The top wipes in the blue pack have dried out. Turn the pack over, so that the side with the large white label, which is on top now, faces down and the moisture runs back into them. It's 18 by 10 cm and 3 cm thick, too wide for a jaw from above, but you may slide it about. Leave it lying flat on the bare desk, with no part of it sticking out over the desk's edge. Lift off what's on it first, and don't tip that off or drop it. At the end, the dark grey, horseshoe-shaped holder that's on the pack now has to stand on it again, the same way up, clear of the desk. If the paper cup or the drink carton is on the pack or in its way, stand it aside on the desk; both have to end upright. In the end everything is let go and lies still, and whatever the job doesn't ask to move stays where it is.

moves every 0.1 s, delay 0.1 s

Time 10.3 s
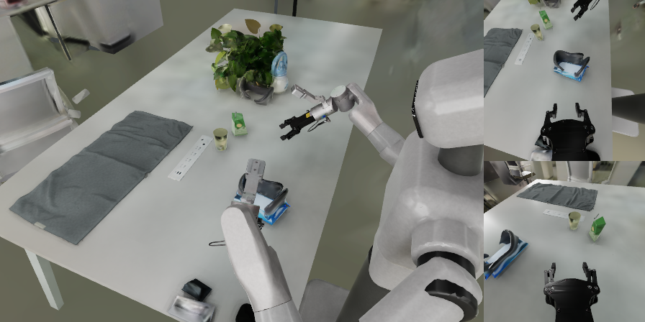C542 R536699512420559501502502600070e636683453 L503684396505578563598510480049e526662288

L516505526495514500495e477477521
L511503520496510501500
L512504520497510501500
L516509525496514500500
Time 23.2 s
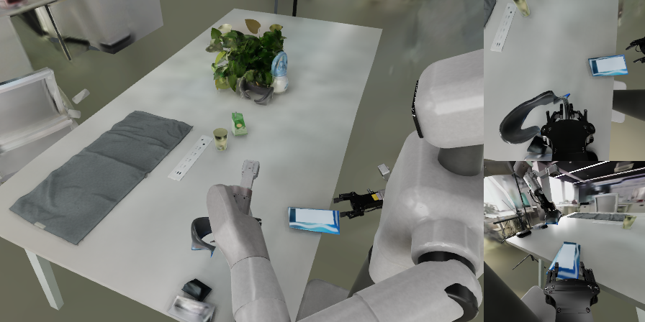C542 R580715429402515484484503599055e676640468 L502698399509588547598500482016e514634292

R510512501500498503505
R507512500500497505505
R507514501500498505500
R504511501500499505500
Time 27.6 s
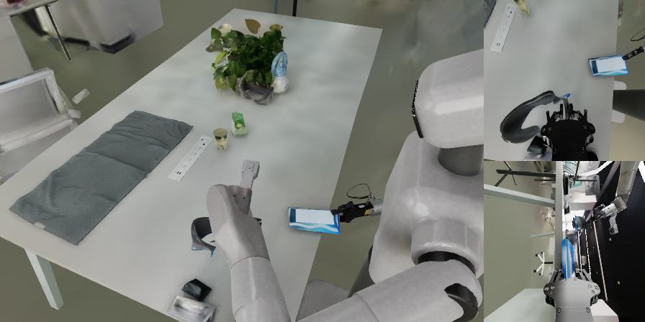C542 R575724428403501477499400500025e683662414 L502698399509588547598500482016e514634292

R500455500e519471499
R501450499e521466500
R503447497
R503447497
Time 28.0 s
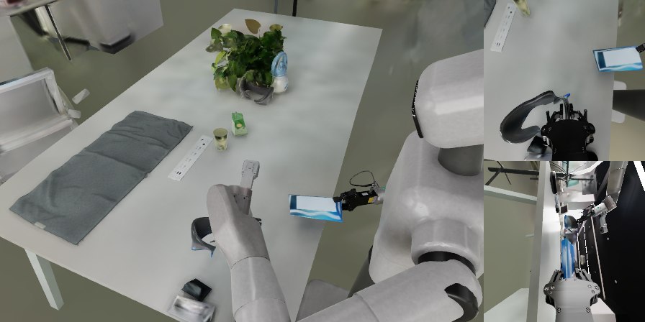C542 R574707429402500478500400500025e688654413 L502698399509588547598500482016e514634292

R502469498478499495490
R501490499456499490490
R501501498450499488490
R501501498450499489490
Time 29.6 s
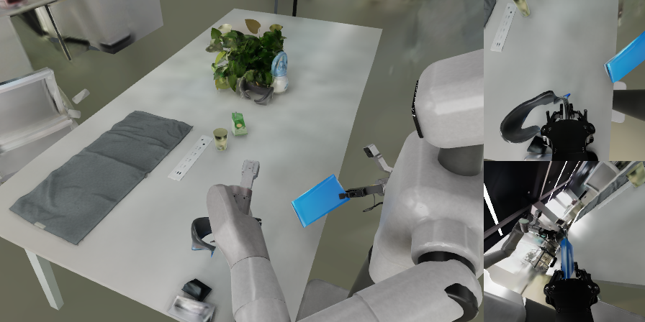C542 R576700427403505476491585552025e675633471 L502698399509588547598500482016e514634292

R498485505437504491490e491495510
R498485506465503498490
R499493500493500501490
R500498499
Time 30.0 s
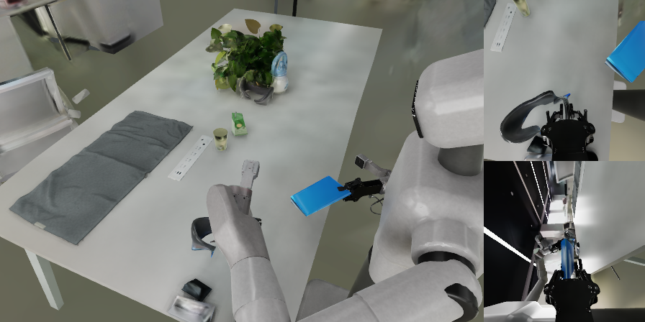C542 R575697429402500478501600500025e673631473 L502698399509588547598500482016e514634292

R500498499
R500498499
R500498499
hold
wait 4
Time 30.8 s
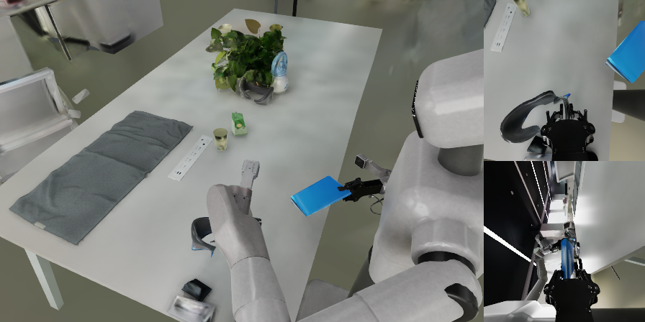C542 R575696428402500478500600500025e674634471 L502698399509588547598500482016e514634292

R497512492500502500490
R493524484500504500490
R490529484499506501490
R489528485499506501490
R489530484500506501490
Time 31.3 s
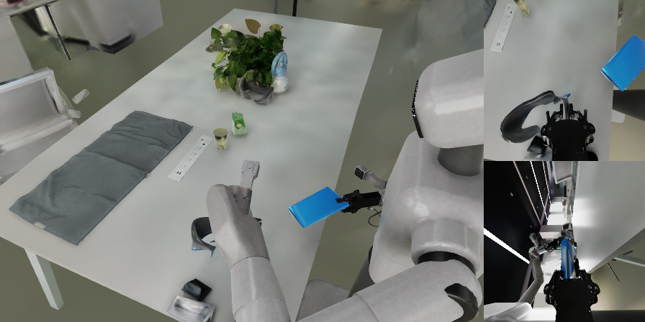C542 R574706422402501482500600500025e678643463 L502698399509588547598500482016e514634292

R489529483500506501490 Le499492500
R491531488499505500490 Le499491500
R493534492499504500490
R496524496e497520478
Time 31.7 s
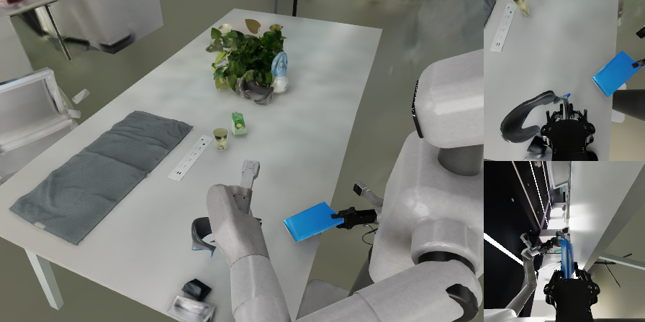C542 R571720416401500488500600500025e679657450 L502698399508588547598500482016e513632292

R497516498e498513484
R498515502
R499512502
R499504501
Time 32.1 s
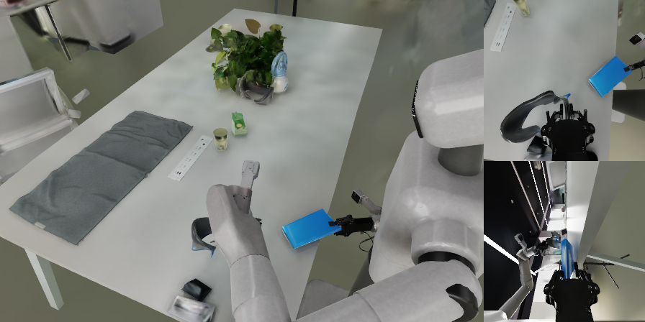C542 R570725415401500489500600500025e678662446 L502698399509588547598500482016e513632292

R499501499500500500540
R500501499500500500540
R500501500500500500539
R500502500500500499520
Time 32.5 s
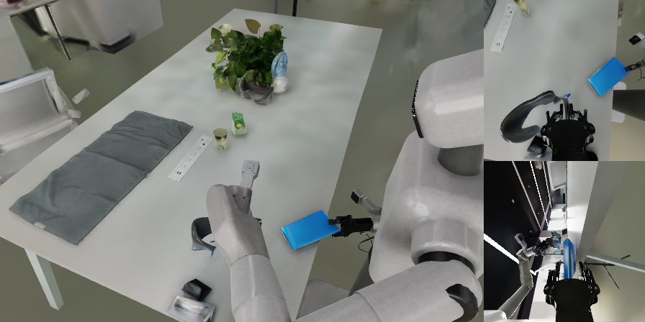C542 R570725415401499489499600500064e678662445 L502698399509588547598500482016e513632292

R500502500500500499506
hold
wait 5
R514498504500500496500
R528496508501499491500
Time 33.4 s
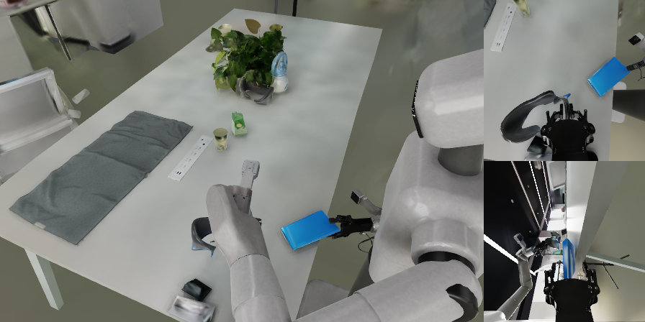C542 R570725415401501489501600500069e678661446 L502698399509588547598500482016e513632292

R529496507502498491500 Le499492500
R518487504502497488500 L510501502500497500490e500497500
R510479503502496484500 L518501504499494501490
R498474499501496487500 L532502507500493499490
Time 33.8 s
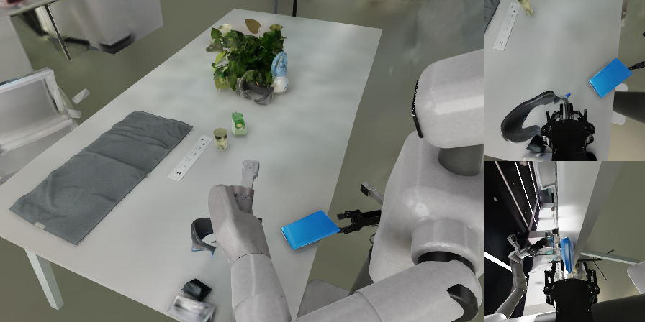C542 R579721419403520487520598503069e681648455 L504698399505588547599501488016e514633292

R489478495501496489500e495473523 L536503508500491499490
R476485495500498495500 L536504509500492499490
R467492495 L535503509501494498490e501515508
R462496496 L531503508501495498490e499504507
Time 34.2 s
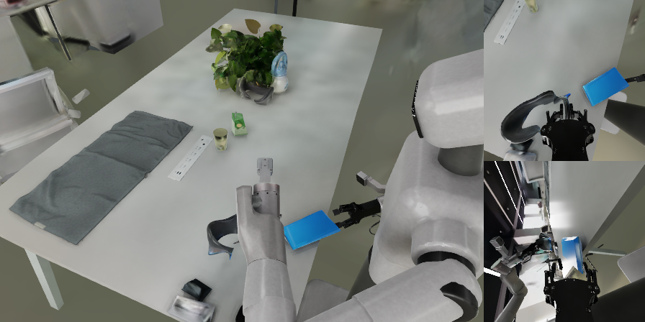C542 R572717416406531484531595505069e680642461 L516698403499588548600500502016e514641293

R459494496 L524502505500495500490
R469494497 L518501504500497500490
R469494497 L518502504500497499490
R465496496 L518501505500496499490e494486509
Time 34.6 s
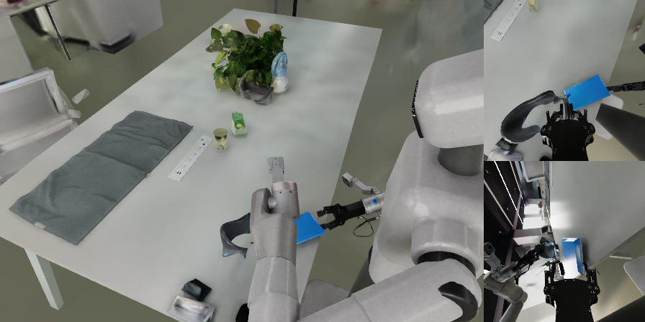C542 R560716415406531484530595505070e678650458 L521699404496588547600501508016e514642296

R470495498 L517501504e493480508
R482495500 L512501502499498502490
R492499500 L514501503500496501490
R509494505 L518502503500497499490
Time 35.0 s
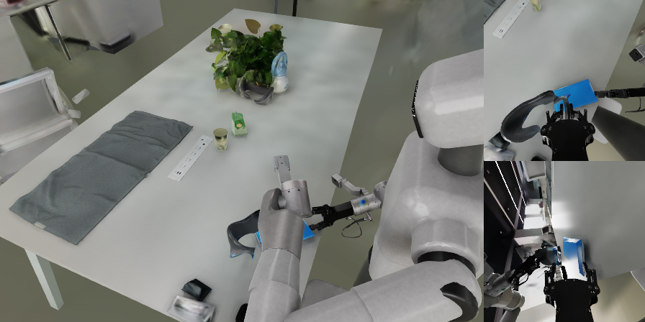C542 R551715414406529484529596504070e676656456 L526699406493588548599501514016e512638298

R524488511 L515502502500498499490e496492509
R523491509e511472509 L511502501e497490508
R524495512e509471510 L507501501499499500490
R526494518 L507501501
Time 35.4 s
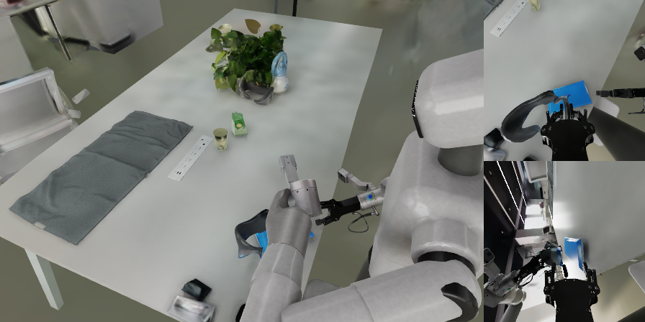C542 R558711418405528484528596504070e678649460 L530699407492587548598500517016e512637301

R527497518 L509501501499499500490
R518499510 L507501500
R515499508 L506501500
R514497510 L505501499
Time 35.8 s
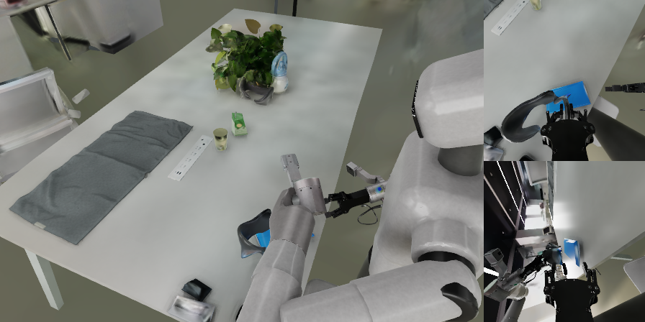C542 R566710424406529484529596504070e679638465 L532700407491588547598500519016e511637303

R514498509 L505501500500499500490
R512499507 L505501500
R509499505 L506502499
R507499505 L505502499
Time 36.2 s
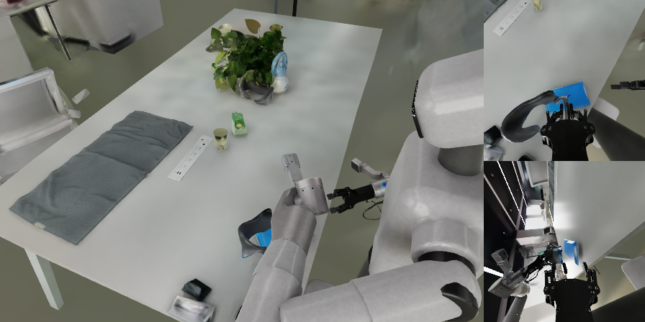C542 R571709427406529484529596504070e678632469 L533699408489587548598501520016e511637303

R506499505 L504502499
R506499504 L504502499
R506499504 L504502499
R506499504 L504501499
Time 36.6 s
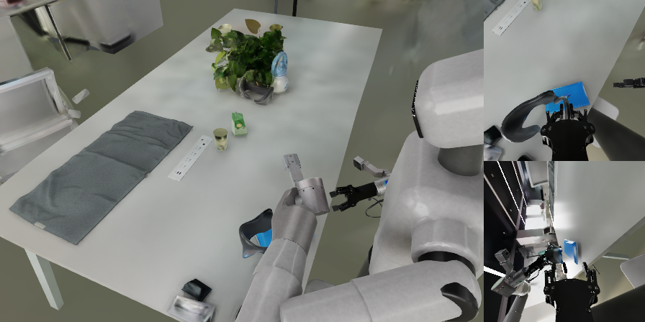C542 R573708429406529484529596504070e677629470 L533700407490588547598501520016e511637304

R504500503e491494510 L502501499
R502501501e492497509
hold
hold
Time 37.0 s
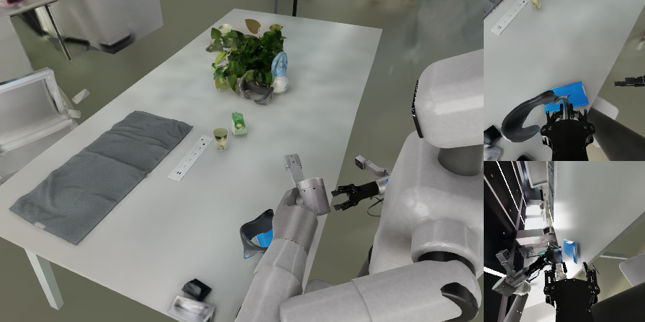C542 R574708429406529484529596504070e674627473 L534700407490588547598501520016e511637305

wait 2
L511503511
L521505522500502500490
L522505521500504499490
L520506521500503499490
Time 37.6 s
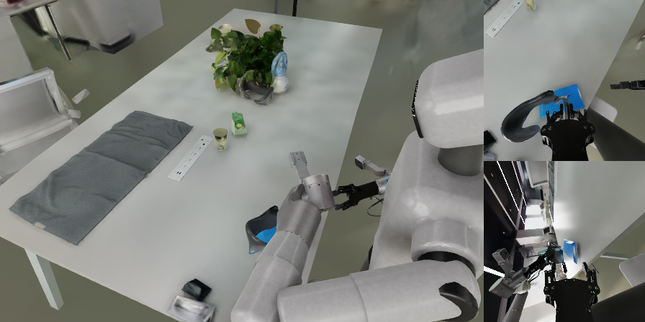C542 R574708430406529484529596504070e674627473 L540701413492588548598500517016e511639312

L521508524500503500490
L519507519
L511512511
L506518508
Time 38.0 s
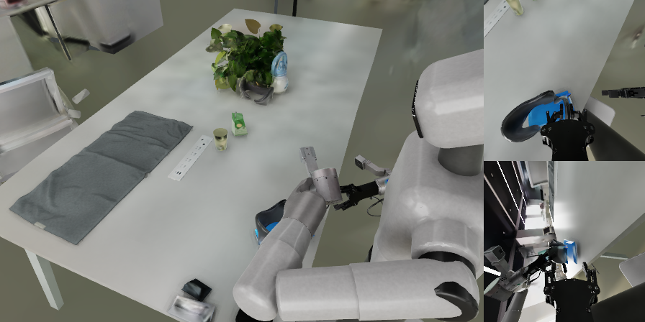C542 R574708430406529484529596505070e674627473 L546704420493587548599500515016e511641321

L505518504
L502514501
L500507500
L500505499
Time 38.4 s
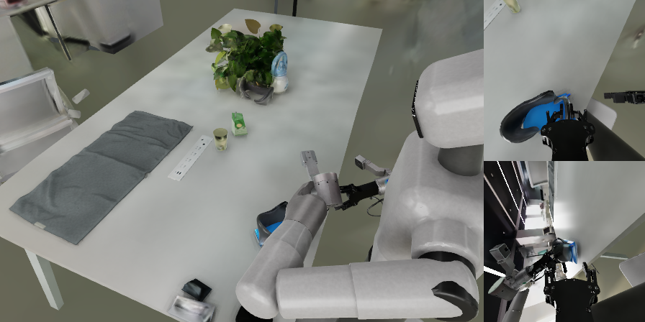C542 R574708430406529484529596505070e674627473 L547709422492587548599501515016e512644323

L500503499499500499528
L500503499499500500528
L499502499499500500523
L500501499499500500506e501505499
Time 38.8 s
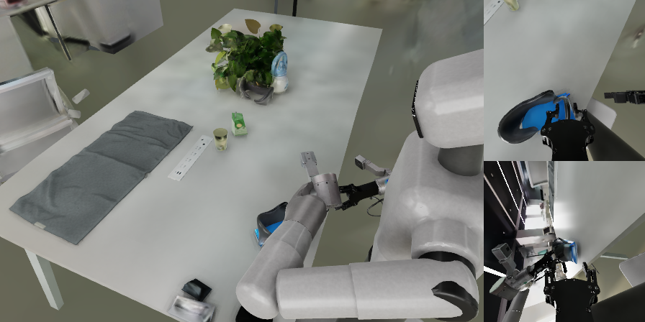C542 R574708430406529484529596505070e674627473 L547710422493588548599500515042e512645323

Le501505499
hold
hold
hold
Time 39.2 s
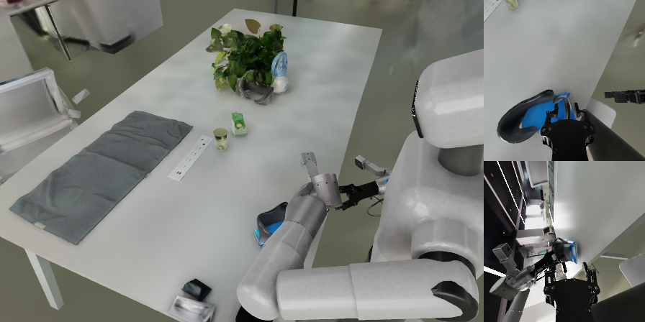C542 R574708430406529484529596505070e674627473 L548710421493588547599500515043e512645322

hold
L500487494
L501475487
L493464480501501501510
L486461474501501501510
L477460470501499501523
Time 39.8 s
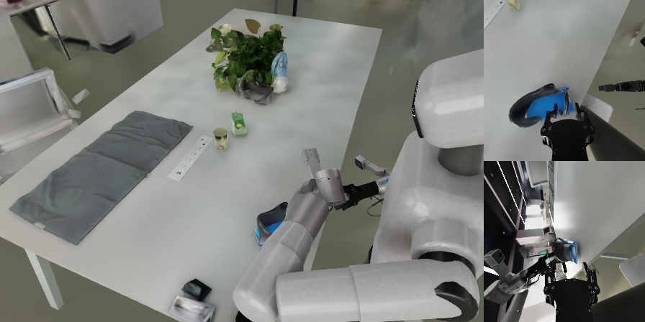C542 R574708430406529484529596505070e674627473 L547700415495588546599499514049e511640317

L472460468501499501518
L480475481502500502511
L491490494
L501500498
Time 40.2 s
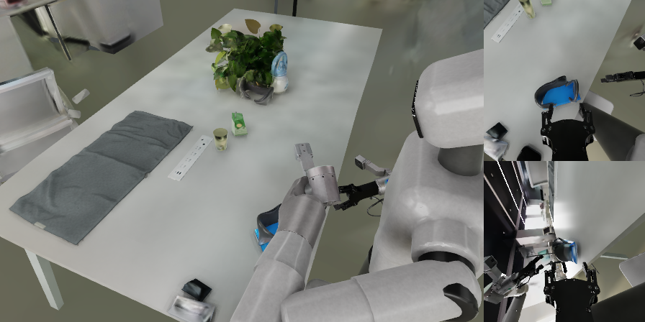C542 R574708430406529484529596505070e674627473 L539688406493588548599500514069e510632304

hold
hold
hold
hold
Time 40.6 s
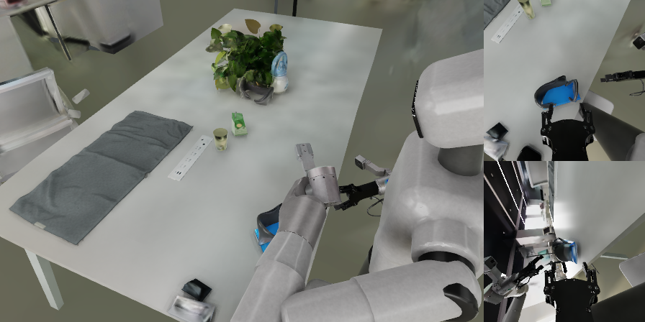C542 R574708430406529484529596505070e674627473 L540688405493588548599500514069e510632304

hold
hold
hold
hold
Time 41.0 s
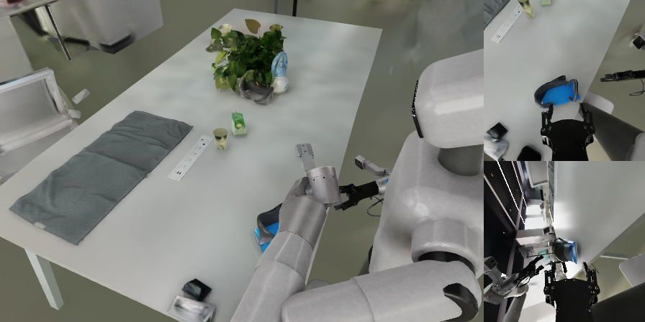C542 R574708430406529484529596505070e674627473 L540688405493588548599500514069e510632303

hold
hold
hold
hold
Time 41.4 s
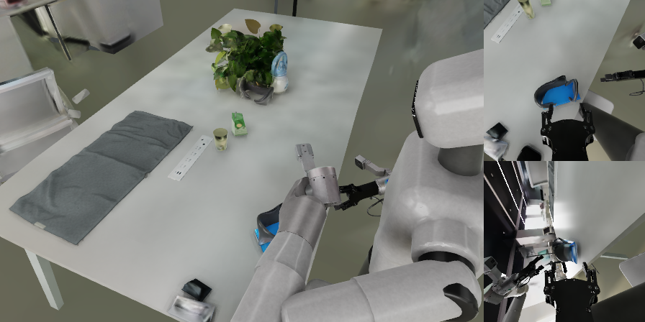C542 R574708430406529484529596505070e674627473 L540688405493588548599500514069e510632303

done
